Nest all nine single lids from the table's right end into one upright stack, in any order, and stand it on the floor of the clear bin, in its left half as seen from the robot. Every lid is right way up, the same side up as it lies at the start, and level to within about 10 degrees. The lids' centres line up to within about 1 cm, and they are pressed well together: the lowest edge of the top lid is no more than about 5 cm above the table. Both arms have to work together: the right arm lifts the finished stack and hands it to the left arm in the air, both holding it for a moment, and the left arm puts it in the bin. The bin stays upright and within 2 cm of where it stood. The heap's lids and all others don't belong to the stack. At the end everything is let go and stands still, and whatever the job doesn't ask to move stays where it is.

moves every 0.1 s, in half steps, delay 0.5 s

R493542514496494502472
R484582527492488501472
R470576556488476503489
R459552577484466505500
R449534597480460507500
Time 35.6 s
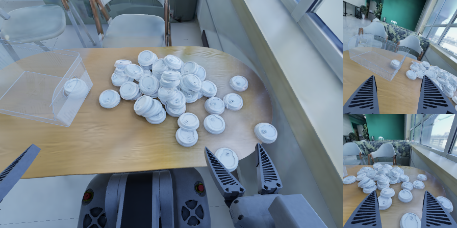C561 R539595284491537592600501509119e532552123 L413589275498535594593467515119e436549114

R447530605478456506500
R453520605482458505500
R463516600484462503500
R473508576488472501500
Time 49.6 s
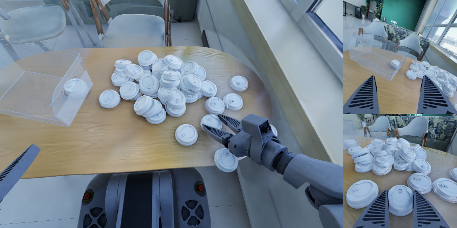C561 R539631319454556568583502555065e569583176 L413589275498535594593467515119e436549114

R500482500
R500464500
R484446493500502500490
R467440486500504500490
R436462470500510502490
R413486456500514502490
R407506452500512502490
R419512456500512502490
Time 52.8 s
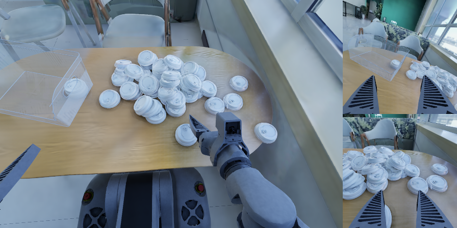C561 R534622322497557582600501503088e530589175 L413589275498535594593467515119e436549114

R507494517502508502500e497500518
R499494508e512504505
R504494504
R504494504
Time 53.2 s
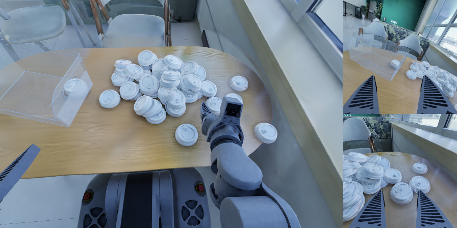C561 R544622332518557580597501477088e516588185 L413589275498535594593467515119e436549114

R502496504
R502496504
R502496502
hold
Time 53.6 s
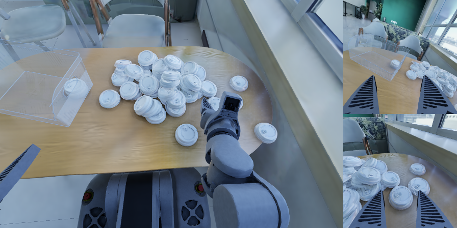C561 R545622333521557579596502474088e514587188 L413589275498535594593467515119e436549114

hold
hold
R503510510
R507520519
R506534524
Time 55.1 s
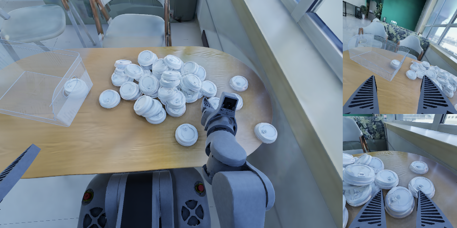C561 R548630340521556580596502473088e519589191 L413589275498535594593467515119e436549114

R496506496498498500495
R498506496498498500505
R498506496
R498506498
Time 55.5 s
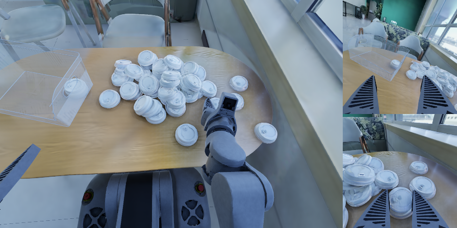C561 R547630340521556580596502473061e519589191 L413589275498535594593467515119e436549114

R498506498
R498506496
R498506496
R498506498
R498506498
R491490489498498500500
R483472481500494500500
R463450461500486500500
R444438442500480498500
R429450427502476498500
R423470419500472500500
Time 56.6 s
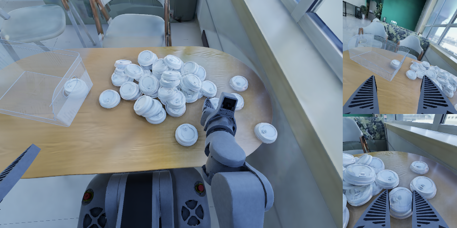C561 R546630339521557580596502474061e519589189 L413589275498535594593467515119e436549114

R424492415498472500500e556492412
R425500417500472498500e562486408
R441512428502476498500
R450518440500480500500
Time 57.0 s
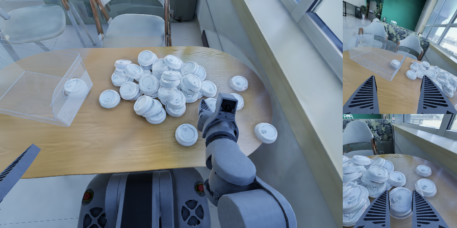C561 R536618329511555583599502486061e522589181 L413589275498535594593467515119e436549114

R472530464500488498500
R487538483
R497536492
R500528496
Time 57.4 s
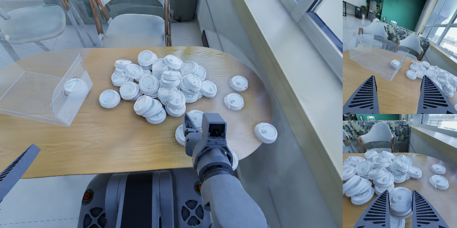C561 R520617314494555583600502506061e531587166 L413589275498535594593467515119e436549114

R500514500
hold
hold
hold
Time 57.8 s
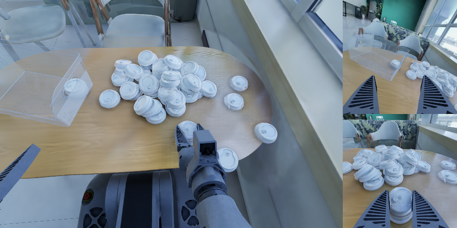C561 R516624309490555583599502511061e537584158 L413589275498535594593467515119e436549114

hold
hold
hold
R500498500500500500531
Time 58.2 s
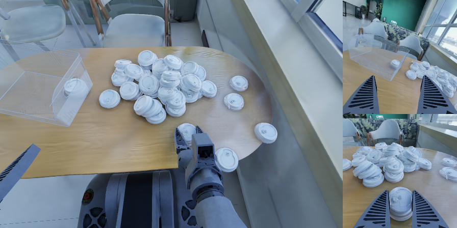C561 R516626309490555583599501511061e537584157 L413589275498535594593467515119e436549114

R500496500500500500531
R502480500500500500517
R502466498
R519464487500498502500
R538470475500496502500
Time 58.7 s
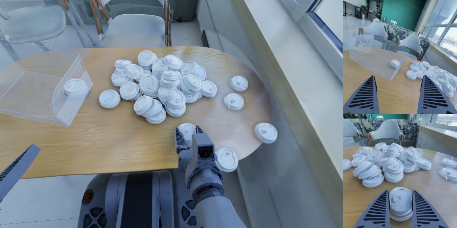C561 R516626309490555583599501511073e537584157 L413589275498535594593467515119e436549114

R558488450498492500500
R573502433496490500500
R580508421496488500500
R582510417496486500500
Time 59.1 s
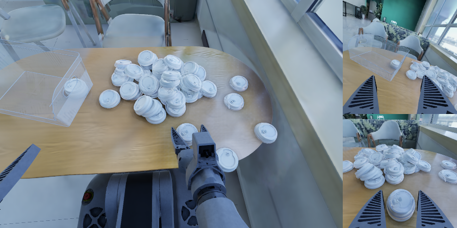C561 R517620308490554583599502511090e539583155 L413589275498535594593467515119e436549114

R578516419496488500500
R571522425496490502500
R552520443496492502500
R537516460
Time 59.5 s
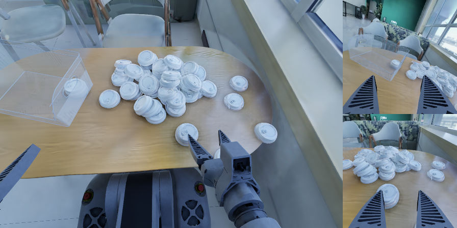C561 R533618297484555582598501518090e547576145 L413589275498535594593467515119e436549114

R517506481
R506502494
hold
hold
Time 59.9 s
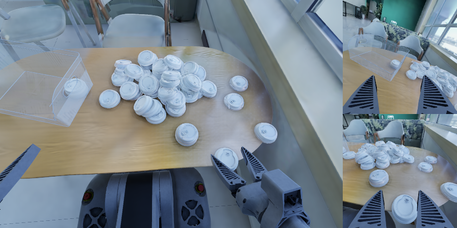C561 R547621283478556580597501526090e554564133 L413589275498535594593467515119e436549114

R502496500
R502496500
hold
hold
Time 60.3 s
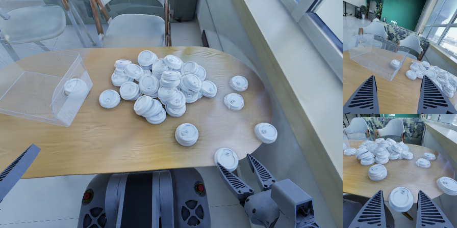C561 R549622281478557579596501526090e555560130 L413589275498535594593467515119e436549114

hold
R499510508
R497520516
R494532526
R496540530
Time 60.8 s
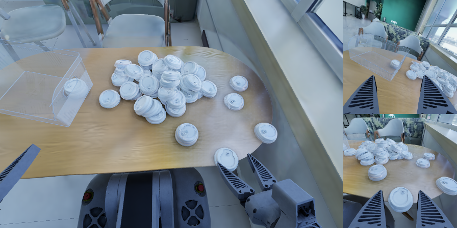C561 R549622281478557579597502526090e555561131 L413589275498535594593467515119e436549114

R501534522
R503524512
R502512506
R500504504
R500500504502498498465
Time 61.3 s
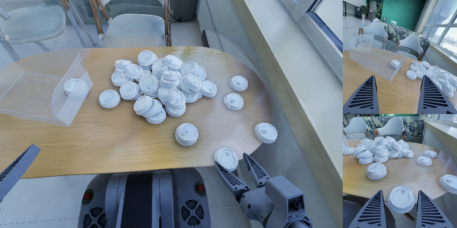C561 R548628284477557579597503526090e555563133 L413589275498535594593467515119e436549114

R502500504502498498465
R502500502500498498485
R502500502500500498490
R502500502500500498490
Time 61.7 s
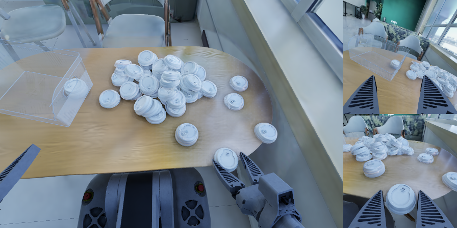C561 R548631285477557579597503526090e555565135 L413589275498535594593467515119e436549114

R502500502500500500490
hold
hold
hold
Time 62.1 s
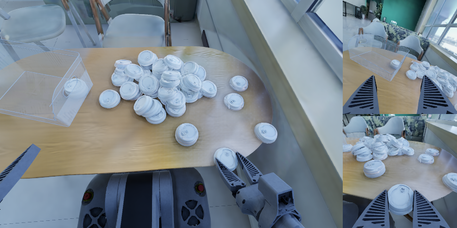C561 R548631285477556579596502527066e556565135 L413589275498535594593467515119e436549114

hold
R500484500
R500468500
R481448509
R469438514
R441446538
R418464557
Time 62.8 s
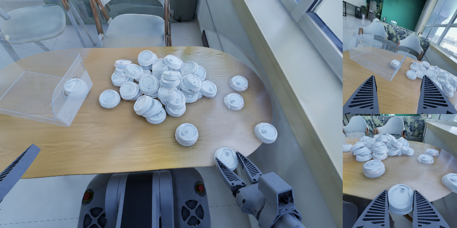C561 R549630286477557579596502527066e556566135 L413589275498535594593467515119e436549114

R401478569
R399484575
R415492570
R432500564
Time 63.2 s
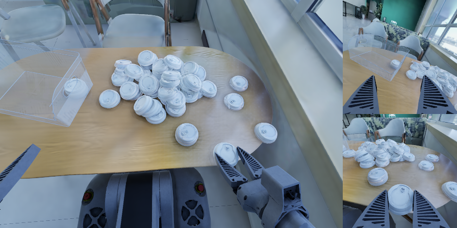C561 R542621289478557579597502526066e555570140 L413589275498535594593467515119e436549114

R461516541
R484528523
R497528510
R502522504
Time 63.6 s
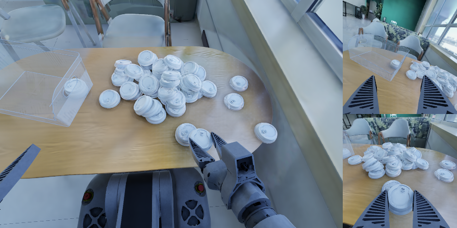C561 R521619302476557579596503527066e551580153 L413589275498535594593467515119e436549114

R500512500
R498506498
hold
hold
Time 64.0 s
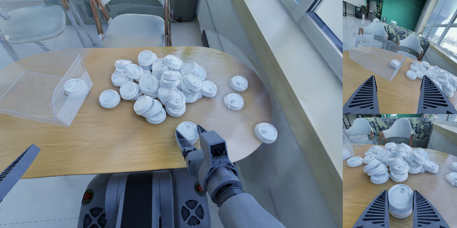C561 R516624307477557579596502527066e549584160 L413589275498535594593467515119e436549114

hold
hold
hold
hold
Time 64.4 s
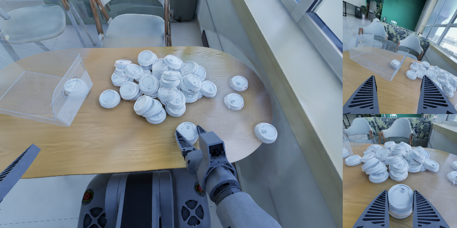C561 R516625307477556579596502527066e549584160 L413589275498535594593467515119e436549114

hold
R500500498502500498526
R500498500502500498526
R502480500500500500517
R502462500
R513458513
R529466522
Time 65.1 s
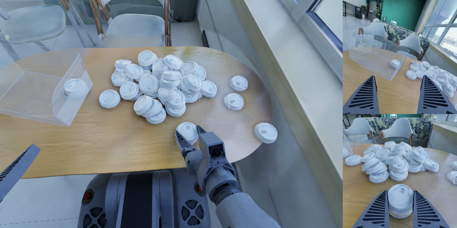C561 R516625307477556580596502527074e549584160 L413589275498535594593467515119e436549114

R548478537
R561488546
R578496555
R588496562
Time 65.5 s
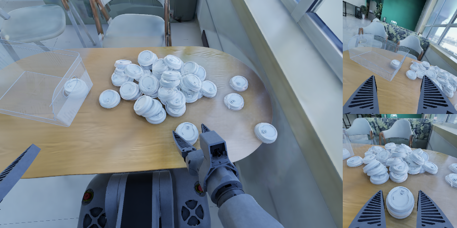C561 R517621307477556579596501527090e549585162 L413589275498535594593467515119e436549114

R594494569
R595490573
R593494570
R592496568
